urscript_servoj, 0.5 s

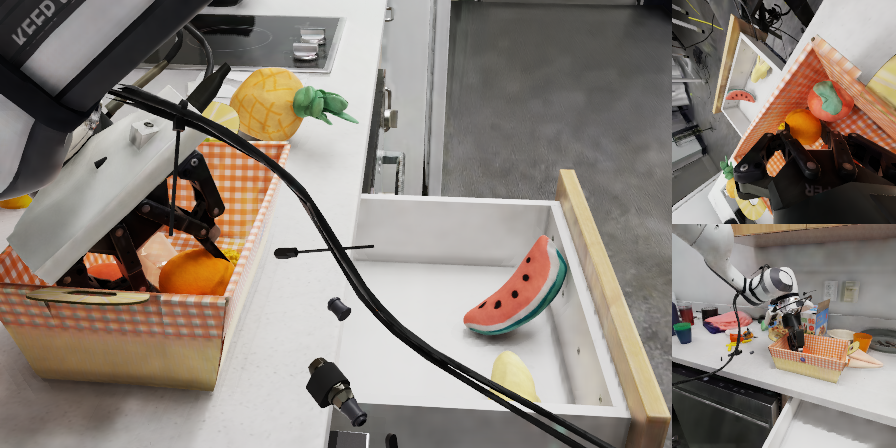R joints 24 39 -27 -90 -10 107 40, 612 -69 246, -30 -44 -85, 48 70 -53, 51. Camera 299 403 607, 32 -81 -49, -93 -37 0
servoj([0.4274, 0.6756, -0.4629, -1.5748, -0.1779, 1.8610, 0.6910])
rq_move(107)

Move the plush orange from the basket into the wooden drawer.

servoj([0.3531, 0.3542, -0.4541, -1.7482, -0.0314, 1.9759, 0.4730])
rq_move(224)
